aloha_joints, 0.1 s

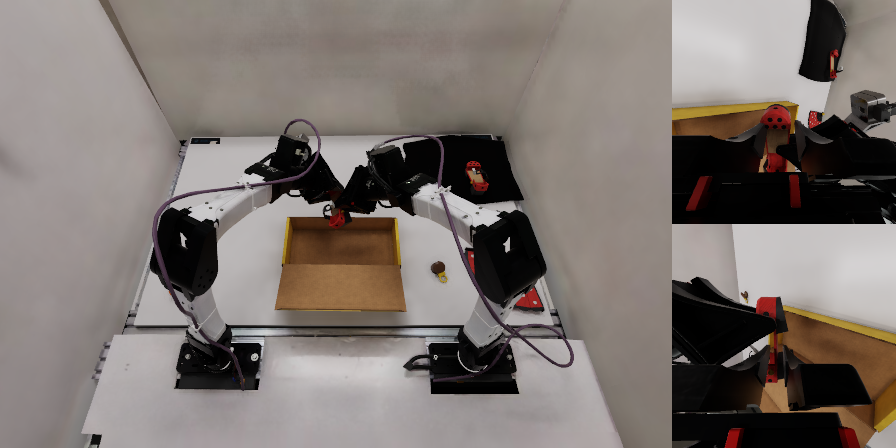R joints 31 99 73 -14 -21 48, 353 7 175, 43 67 -61, 7 -69 -72, 17. L joints -26 102 80 -21 12 -50, 397 33 172, 54 -51 -67, 9 -76 65, 45. Camera -209 2 946, 54 2 -84, 1 -100 -2
[-0.459, 1.781, 1.388, -0.375, 0.213, -0.869, 0.52, 0.541, 1.727, 1.272, -0.250, -0.363, 0.841, 0.20]

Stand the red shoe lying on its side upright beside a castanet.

[-0.456, 1.778, 1.385, -0.373, 0.231, -0.869, 0.00, 0.524, 1.692, 1.248, -0.245, -0.362, 0.840, 0.21]
